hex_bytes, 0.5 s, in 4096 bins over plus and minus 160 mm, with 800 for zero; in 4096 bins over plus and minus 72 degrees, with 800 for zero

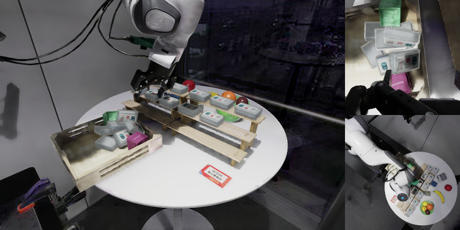R -90 273 618, -41 89 20, 79 24 57, 83. Camera 453, -1 49 87, 100 1 0

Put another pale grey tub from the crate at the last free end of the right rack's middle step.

84D7788DB81480F84F000
